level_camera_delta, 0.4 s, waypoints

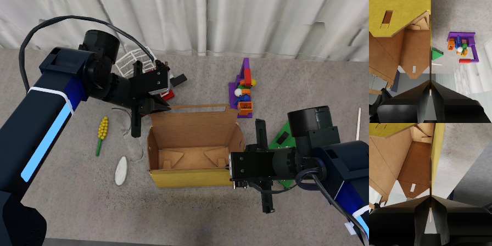R 87 584 147, -70 71 13, 3 22 -98, 2. L -53 579 281, 72 70 3, -3 0 100, 2. Camera 873, -2 92 39, 100 2 0

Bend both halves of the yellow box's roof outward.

R498508480475499502498 L498528544500500501498
